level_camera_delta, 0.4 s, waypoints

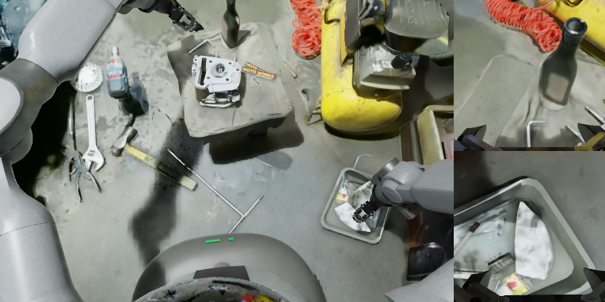R 434 1087 165, 6 100 -7, -76 0 -65, 97. L -96 765 629, 42 83 36, 65 -1 -76, 96. Camera 1252, 0 95 31, 100 0 0

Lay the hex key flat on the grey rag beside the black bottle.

R499500499500499500500 L499498502502499499501
